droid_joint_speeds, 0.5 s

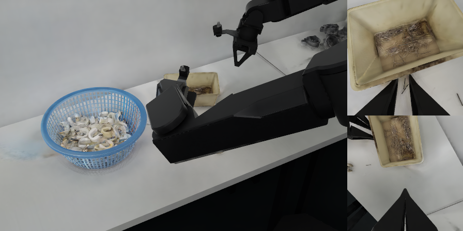R joints -68 49 93 -99 -84 -19 58, 440 -218 121, 13 18 -97, 50 -86 -9, 0. L joints 52 -12 -77 54 48 -24 -35, 519 -34 14, 22 -54 -82, -93 -37 -1, 23. Camera -98 795 839, 48 -61 -64, -79 -62 0

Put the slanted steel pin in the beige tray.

[0.00, 0.00, 0.00, 0.00, 0.00, 0.00, 0.00, 1.00, 0.00, -0.01, 0.01, 0.02, 0.00, -0.02, -0.01, 1.00]
